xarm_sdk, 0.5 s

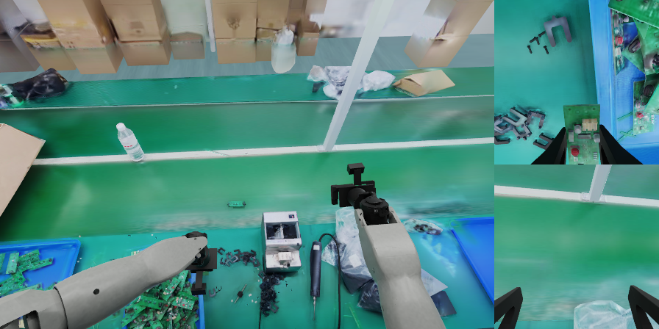R 598 -291 261, 78 -6 -63, 2 -99 13, 89. L 392 204 70, -2 1 -100, -3 100 1, 26. Base. Camera 163 63 979, 60 -2 -80, -2 -100 0
right.set_servo_cartesian([597.5, -290.9, 260.5, 168.5, -50.3, 10.3])
right.set_gripper_position(843)
left.set_servo_cartesian([392.1, 204.0, 70.0, 179.7, -1.0, -178.4])
left.set_gripper_position(249)
base.move(0.0, 0.0, 0.0)

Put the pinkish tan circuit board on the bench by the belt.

left.set_servo_cartesian([437.9, 171.3, 55.1, 180.0, -0.6, -197.8])
left.set_gripper_position(218)
base.move(-0.1, 0.0, 0.0)
